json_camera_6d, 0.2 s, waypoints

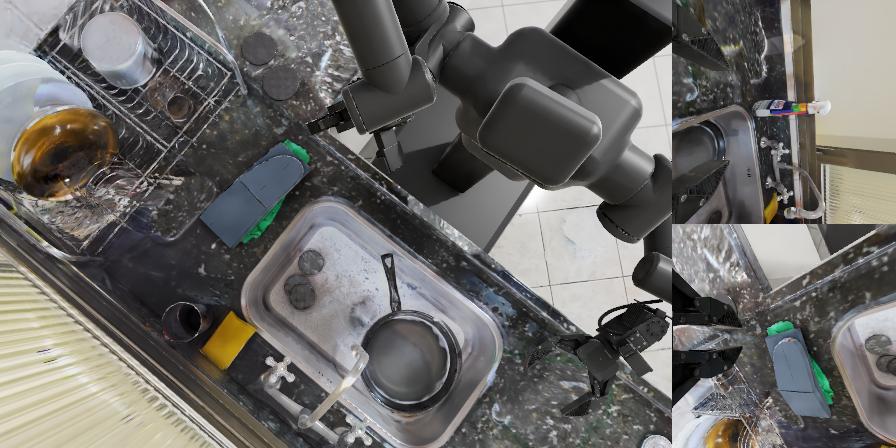R -43 -203 1005, -53 2 85, -75 46 -48, 25. L 391 334 945, -77 61 17, -61 -79 10, 108. Camera 1141, 0 -13 -99
{"right": {"position": [-0.043, -0.203, 1.005], "rotation": [0.403, 0.886, 0.228, -0.747, 0.463, -0.477], "gripper": 0.025}, "left": {"position": [0.391, 0.334, 0.945], "rotation": [-0.196, 0.024, -0.980, -0.606, -0.788, 0.103], "gripper": 0.108}}

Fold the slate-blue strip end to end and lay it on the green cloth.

{"right": {"position": [-0.044, -0.198, 0.995], "rotation": [0.402, 0.893, 0.202, -0.747, 0.448, -0.492], "gripper": 0.026}, "left": {"position": [0.391, 0.334, 0.945], "rotation": [-0.196, 0.024, -0.980, -0.606, -0.788, 0.103], "gripper": 0.108}}
